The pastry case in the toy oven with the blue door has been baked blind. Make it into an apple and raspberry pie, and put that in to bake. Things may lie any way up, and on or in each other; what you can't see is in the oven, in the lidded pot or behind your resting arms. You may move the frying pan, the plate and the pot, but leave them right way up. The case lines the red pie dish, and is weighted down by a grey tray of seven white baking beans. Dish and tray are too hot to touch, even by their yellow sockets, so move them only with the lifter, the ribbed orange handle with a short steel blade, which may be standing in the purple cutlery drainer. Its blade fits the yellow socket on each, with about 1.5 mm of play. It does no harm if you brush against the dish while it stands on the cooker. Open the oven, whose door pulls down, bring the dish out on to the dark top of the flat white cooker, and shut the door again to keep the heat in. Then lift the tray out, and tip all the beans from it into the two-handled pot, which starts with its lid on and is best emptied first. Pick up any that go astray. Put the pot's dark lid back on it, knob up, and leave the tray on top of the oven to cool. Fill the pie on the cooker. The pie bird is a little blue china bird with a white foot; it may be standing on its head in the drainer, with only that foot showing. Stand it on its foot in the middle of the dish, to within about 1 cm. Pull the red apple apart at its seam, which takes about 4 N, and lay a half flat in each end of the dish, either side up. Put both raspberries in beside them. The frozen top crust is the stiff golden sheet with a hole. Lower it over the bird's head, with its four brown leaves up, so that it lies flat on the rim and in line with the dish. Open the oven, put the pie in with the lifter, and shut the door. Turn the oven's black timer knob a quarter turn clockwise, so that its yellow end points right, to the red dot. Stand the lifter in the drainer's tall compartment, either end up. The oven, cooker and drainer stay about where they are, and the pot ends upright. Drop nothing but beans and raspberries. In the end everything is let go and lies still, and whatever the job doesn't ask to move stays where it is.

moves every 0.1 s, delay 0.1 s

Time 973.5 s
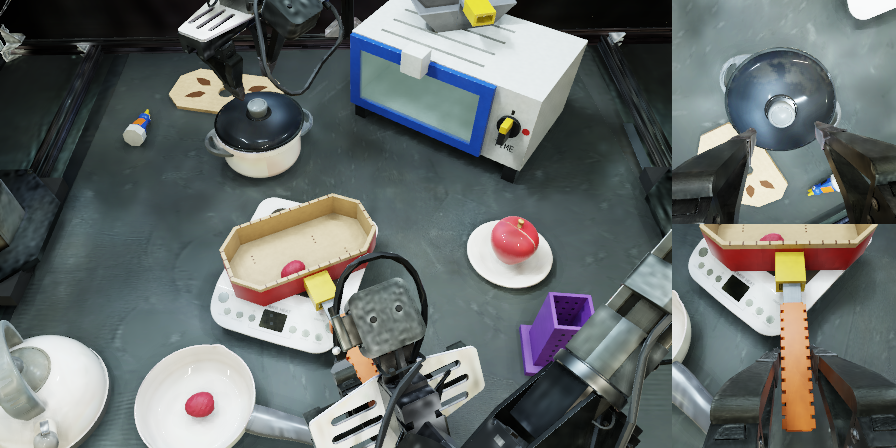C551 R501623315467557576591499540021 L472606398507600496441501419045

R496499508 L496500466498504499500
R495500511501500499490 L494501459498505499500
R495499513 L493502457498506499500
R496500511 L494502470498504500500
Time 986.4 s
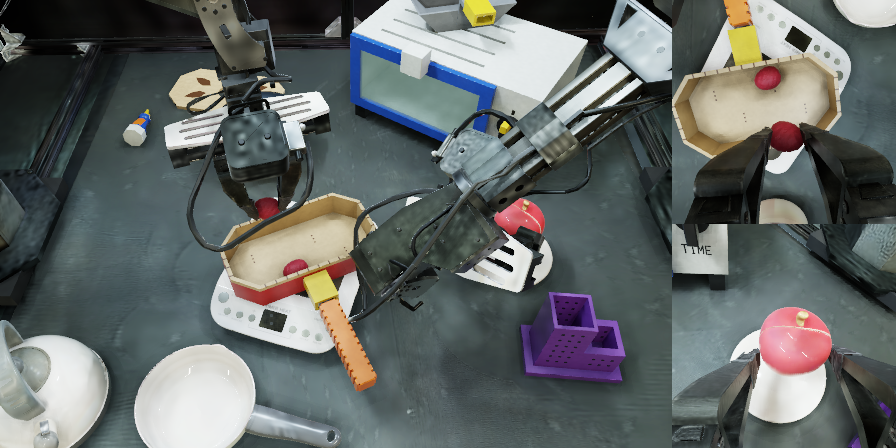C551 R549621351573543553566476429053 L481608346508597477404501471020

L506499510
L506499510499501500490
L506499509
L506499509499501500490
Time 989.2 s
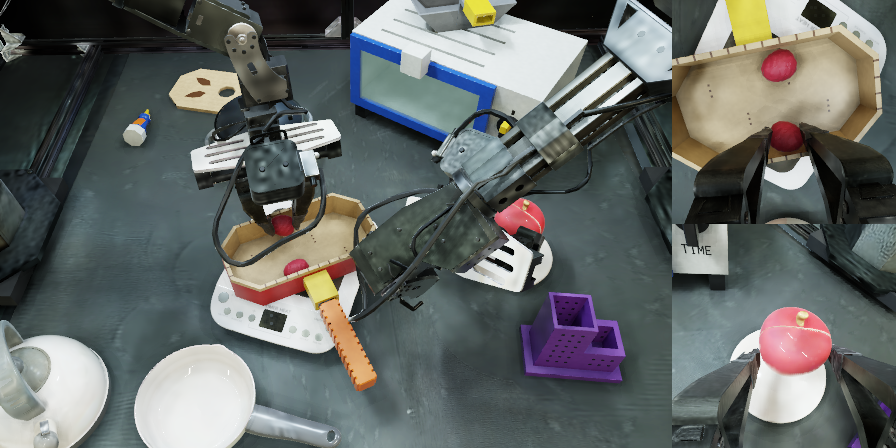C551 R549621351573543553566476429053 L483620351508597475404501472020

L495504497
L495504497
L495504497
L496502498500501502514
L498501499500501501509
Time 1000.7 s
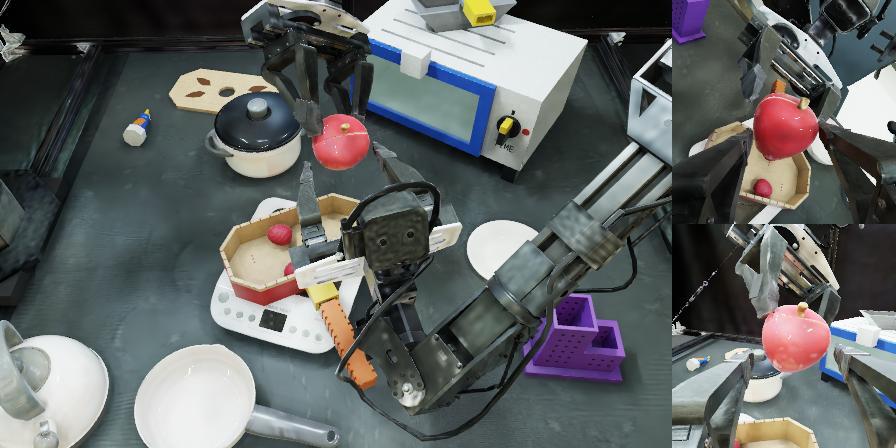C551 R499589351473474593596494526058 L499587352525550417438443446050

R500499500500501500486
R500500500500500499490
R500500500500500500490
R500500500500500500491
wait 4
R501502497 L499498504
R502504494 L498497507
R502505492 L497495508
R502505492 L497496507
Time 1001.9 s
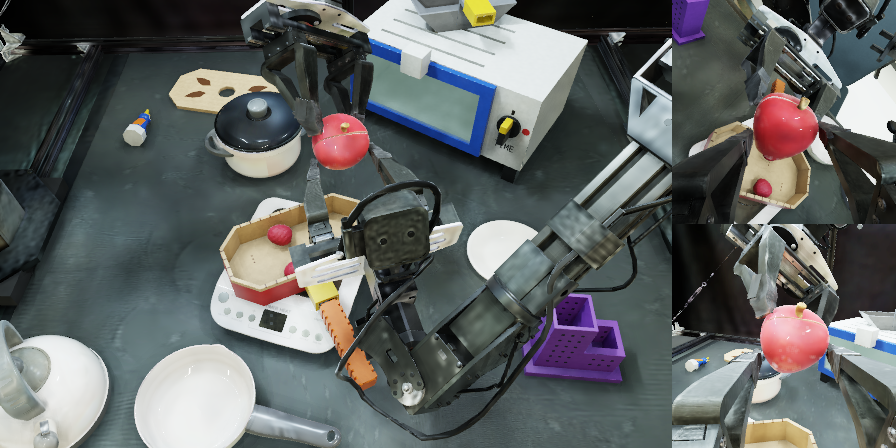C551 R499589351474474593597495525051 L499586352525550417438443446050

R502507490 L497496509
R503509489 L496496510
R503511487 L496495510
R501511489 L498496508
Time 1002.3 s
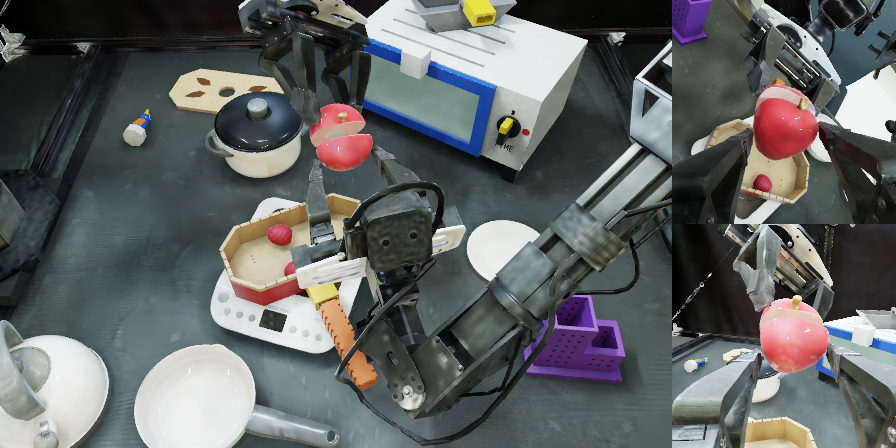C551 R500588350475475593597495524051 L499585354526550417438443446050

R500510491 L498498506
R500509493 L499498504
R500509494 L498500503
R500508494 L499500503
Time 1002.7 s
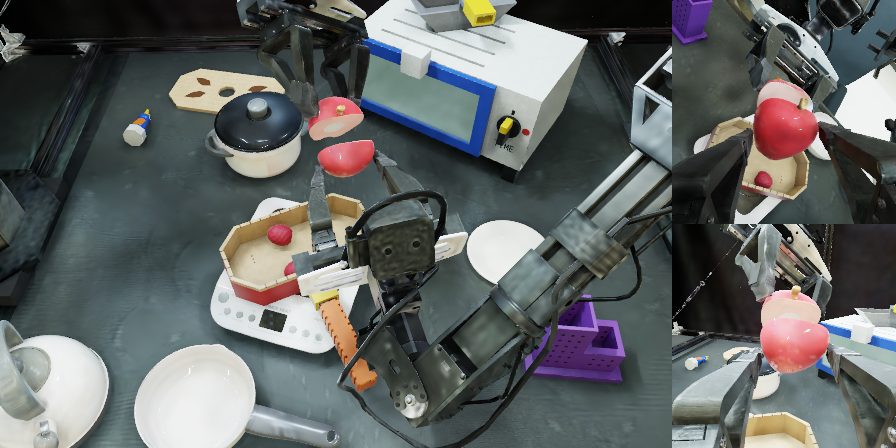C551 R500589349475475594597495525051 L498584355526550417438443447050

R500508494 L498500502
R500506495 L499501502
R500504497 L499500502
R500503498
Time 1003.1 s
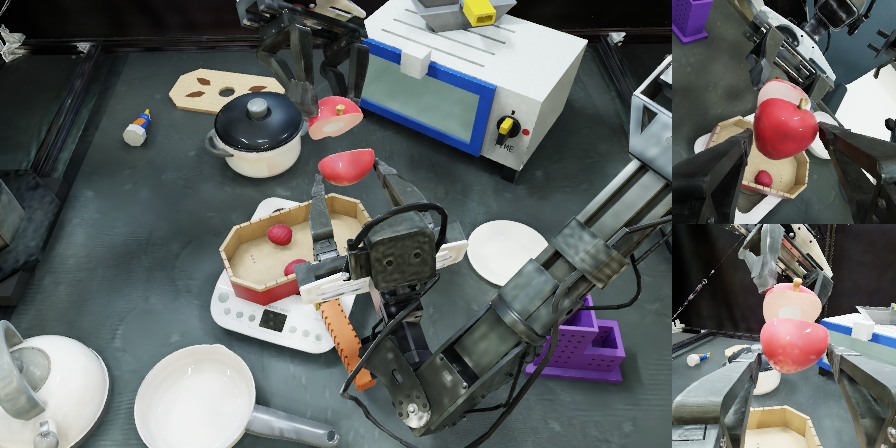C551 R500591348474474593597494525051 L498584355525550417438443446050

hold
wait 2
R502502489 L497495509
R505505479 L495490519500501499490
R507505466500497499490 L495493518503505497490
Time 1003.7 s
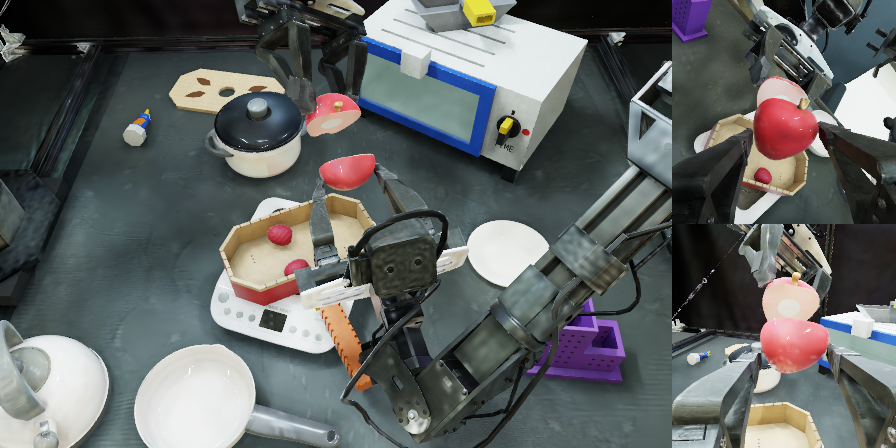C551 R501592346474474593597495525051 L497583357525550417438443447050

R507504460500494499490 L497498511505509495490
R506502458500492499490 L498504503506513494490
R506502459500491499490 L500509498505514495490
R506500459500491499490 L500512495505514496490
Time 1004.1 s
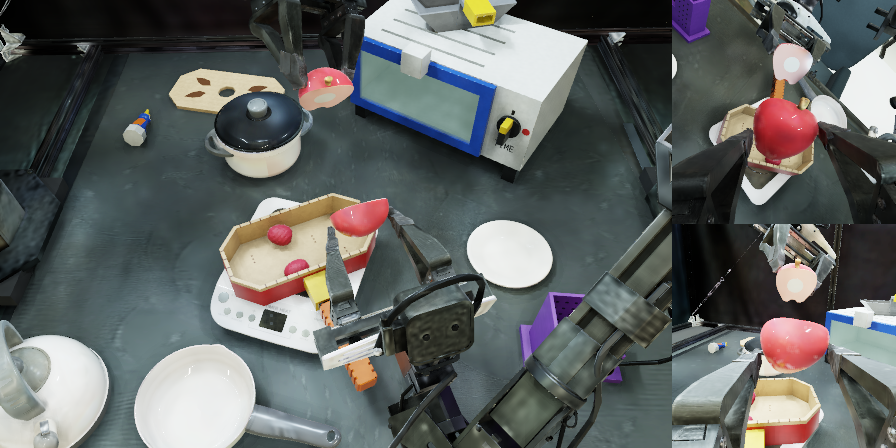C551 R503593332467475591594495533051 L496581362521554418429451450050

R506500459500491499490 L501512493505514495490
R504500471501494499490 L501510493504510497490
R504499471501493499490 L501511495504510497490
R503499468501492499490 L501511495505512496490
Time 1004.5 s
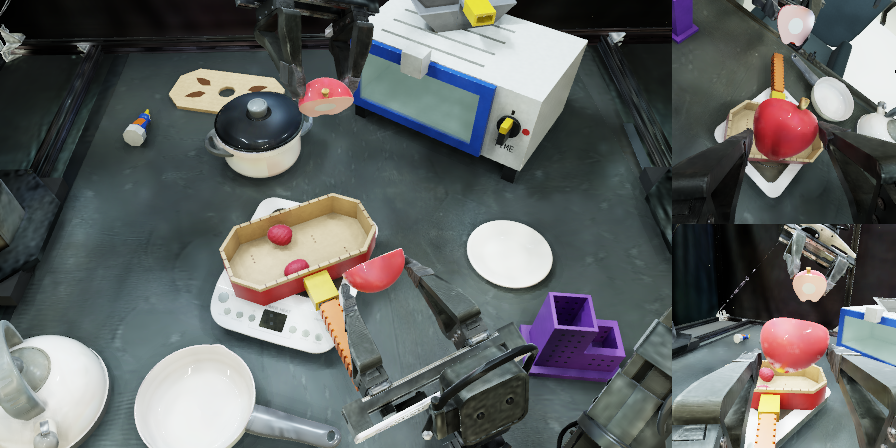C551 R506593319458475587591495542051 L496583361513558420420458457050

R503498460500490500490 L501513494505514496490
R503499470500493500490 L500510494503510497490
R502499475501494499490 L501511493504512496490
R501499477501494499490 L501513493507516494490
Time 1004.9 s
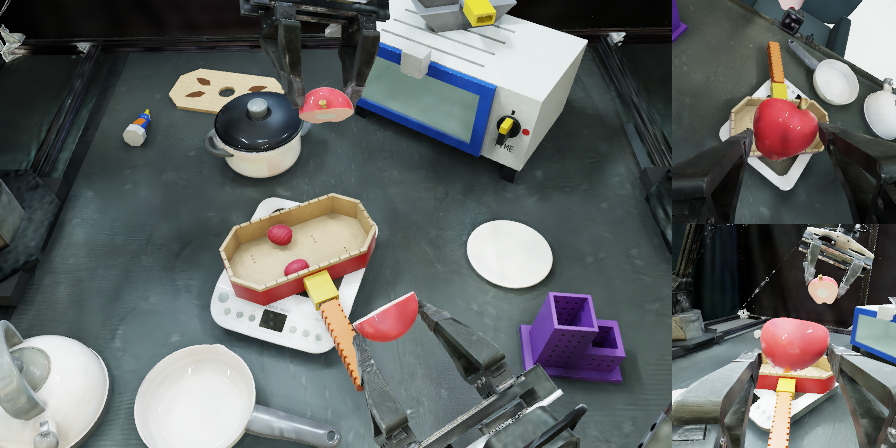C551 R507593307450475583586495550051 L496586361506562422413465465050

R500499484501496499490 L501516492509520493490
R500498490 L500517491509521493490
R499498497 L501517492509521493490
L501517493509521492490
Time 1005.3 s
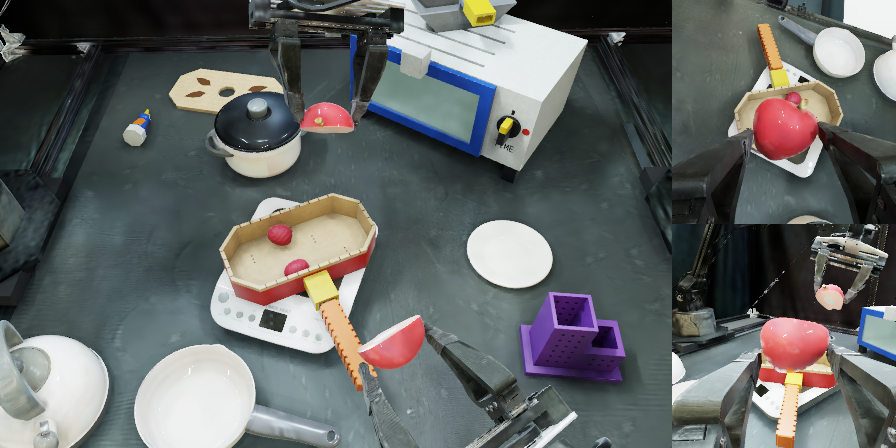C551 R508593303447475581584495554051 L496589359496570429404477482050

L501517493509521492490
R498499501 L501517493509520493490
L501517493509520493490
L501517493509521493490
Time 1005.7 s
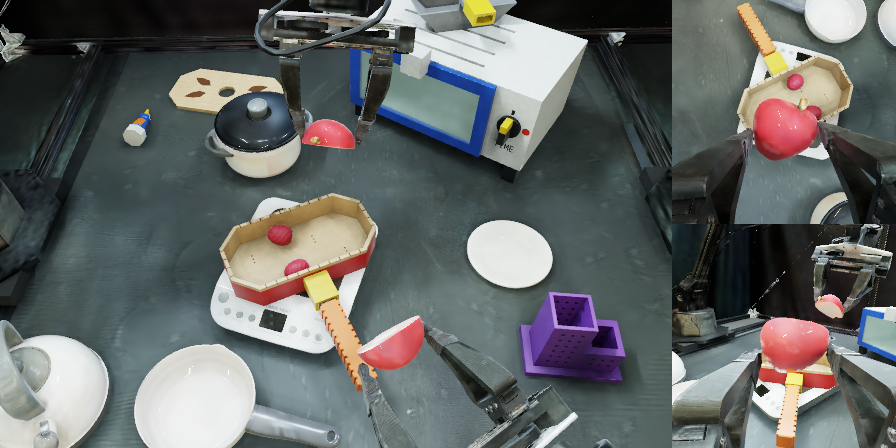C551 R508593302447475581584494554051 L497593357489579440401489504050

L501516493510521492490
L501517493510520492490
L502516493510520492490
L500516493509520493490
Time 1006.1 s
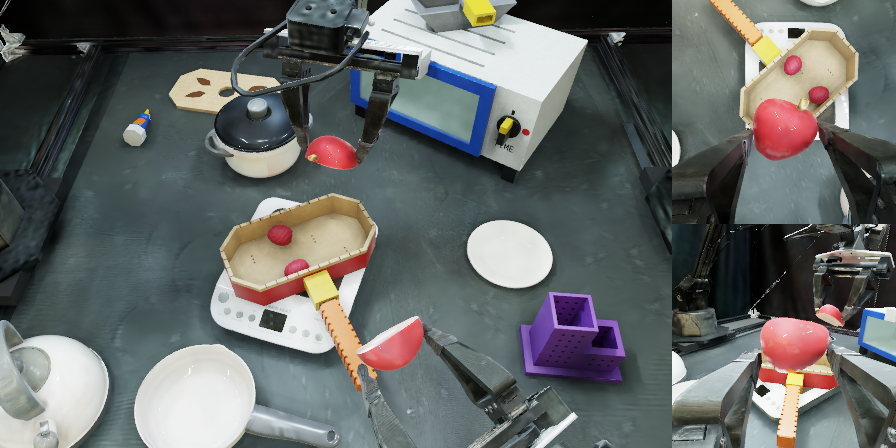C551 R508593302446475580584494554051 L497598356485587453404498528050

L499516493509520493490
L499516493510520493490
L498514494510520492490
L499512493510521491490
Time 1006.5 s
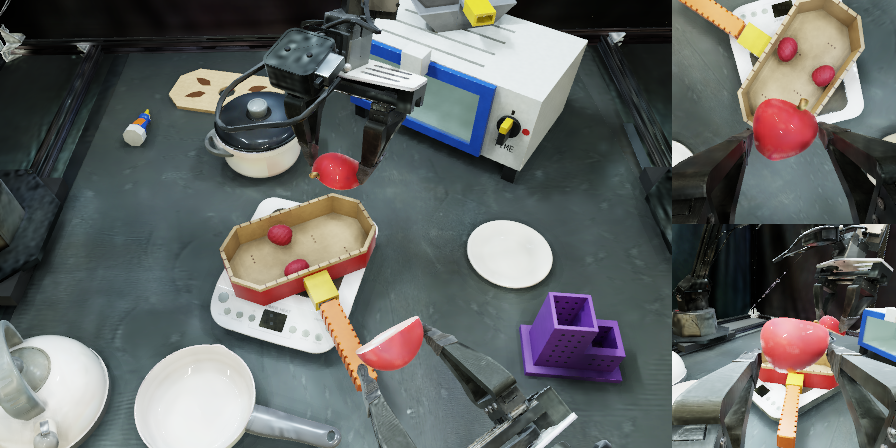C551 R508593302446475580584494554051 L498603355484593467413503550050

L498513494510520492490
L498514494510520492490
L498513494510520492490
L499512494510520492490
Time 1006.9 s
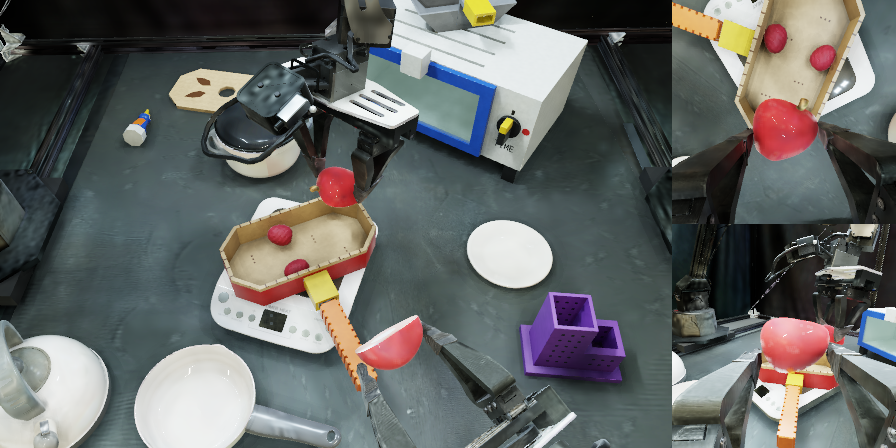C551 R508593302446475581584494554051 L499606353489598482428505570050

L497510495507514495490
L498508496506512496490
L498509497507512496490
L498510497507513495490
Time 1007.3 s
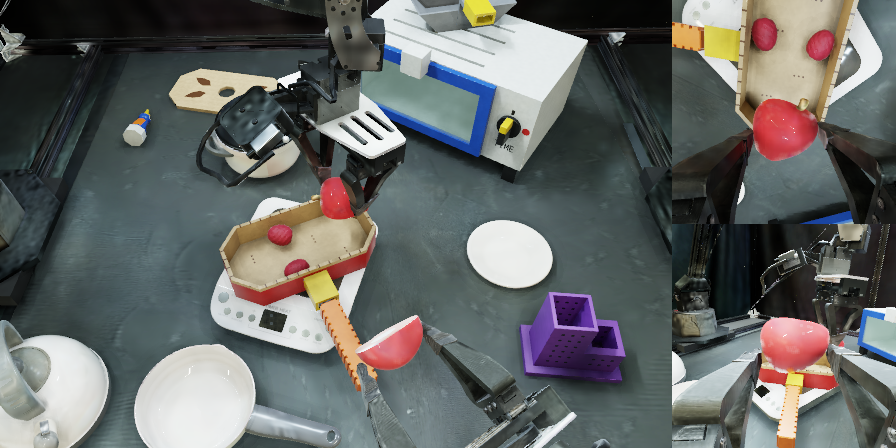C551 R508593302446475581584494554051 L499609352495599491442504581050

L497510494507515495490
L498510495507515495490
L497509496505511497490
L497506497503506499490
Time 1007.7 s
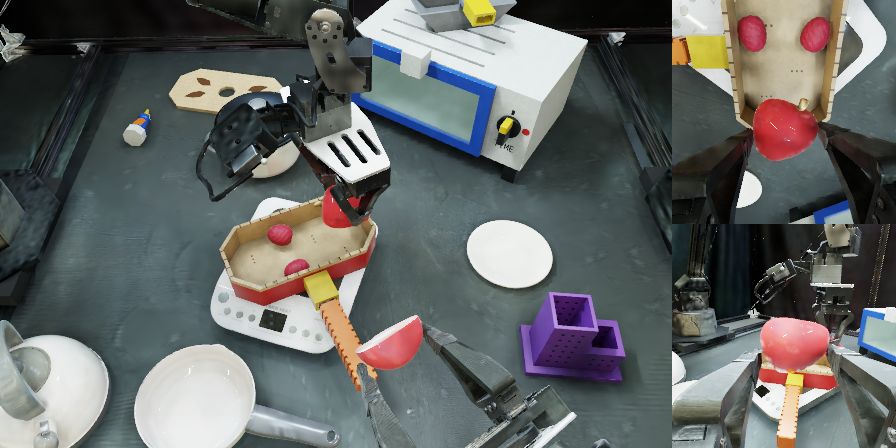C551 R508593302446475581584494554051 L500611351501600499455501589050

L496504498502502500490
L496503499
L496503498
L495504497
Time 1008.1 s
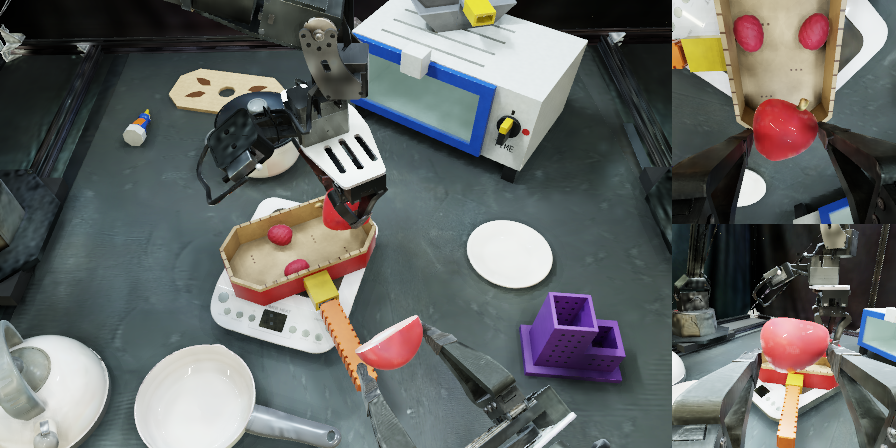C551 R508593302446475581584494554051 L500612351502600501457500590050

L497503498
hold
hold
hold
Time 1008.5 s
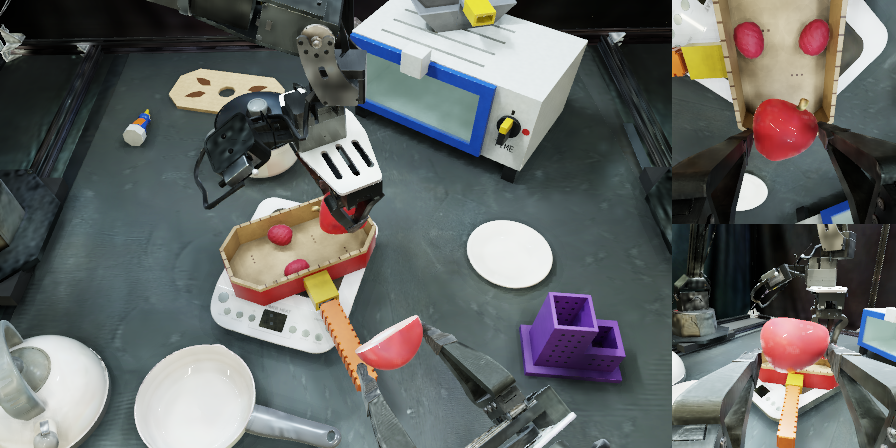C551 R508593302446475581584494554051 L499613351502600501458499591050

hold
L498503501500496497490
L496507501501491495490
L496511500502488493490
L495513500502487492490
L497514499501492494490
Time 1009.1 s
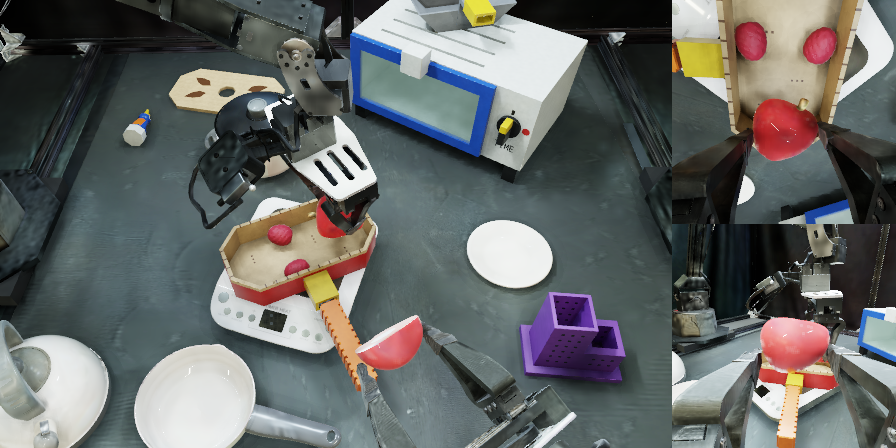C551 R508593302446475581584494554051 L498615351508600503447501585049

L499514501501496497490
L500515502
L500515500
R498501504494503503490 L500513500
